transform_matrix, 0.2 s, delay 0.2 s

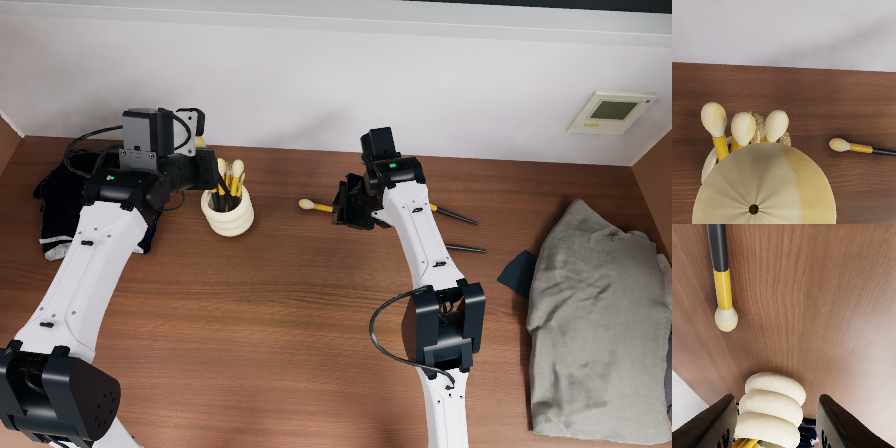R 512 -45 123, 17 49 -86, -98 2 -19, 39. L 522 193 264, 71 -18 -68, -7 -98 19, 13. Camera 65 -45 903, 47 0 -88, 5 -100 2
right matrix: 0.075 -0.982 0.171 0.512 -0.872 0.018 0.490 -0.045 -0.484 -0.185 -0.855 0.123; gripper: 0.039
left matrix: 0.702 -0.066 0.709 0.522 0.088 -0.980 -0.178 0.193 0.707 0.187 -0.682 0.264; gripper: 0.013

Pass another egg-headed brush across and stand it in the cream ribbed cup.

right matrix: -0.029 -0.962 0.272 0.549 -0.924 0.129 0.359 -0.080 -0.381 -0.241 -0.893 0.082
left matrix: 0.742 -0.159 0.652 0.547 -0.124 -0.987 -0.099 0.201 0.659 -0.008 -0.752 0.226; gripper: 0.009
